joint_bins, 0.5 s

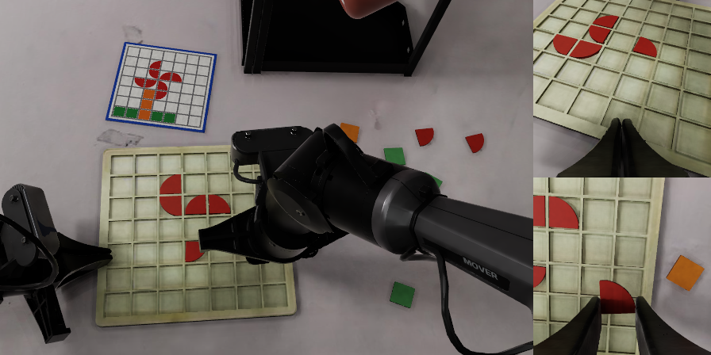R joints 44 102 -57 -7 39 41, 257 -78 50, 19 4 -98, 14 -99 -2, 23. L joints -5 119 -22 64 -59 -7, 251 111 15, 30 -78 -55, -93 -37 2, 0. Camera 5 -1 702, 45 -10 -89, -3 -99 10

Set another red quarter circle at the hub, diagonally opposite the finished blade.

138 167 68 131 165 140 32 128 128 128 128 128 127 0
